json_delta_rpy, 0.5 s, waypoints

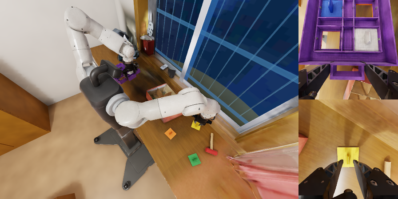R 432 -468 41, 0 -1 -100, 28 -96 1, 32. L 302 201 224, 0 1 -100, 100 0 0, 76. Camera -110 -435 913, 41 40 -82, 70 -71 0

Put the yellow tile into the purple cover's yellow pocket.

{"right": {"position": {"x": 1.9, "y": 0.9, "z": -16.3}, "rotation": {"roll": 0.3, "pitch": -0.3, "yaw": 0.1}, "grip": 0.00}, "left": {"position": {"x": 0.0, "y": 0.1, "z": -0.1}, "rotation": {"roll": 0.1, "pitch": 0.0, "yaw": 0.0}, "grip": 0.44}}
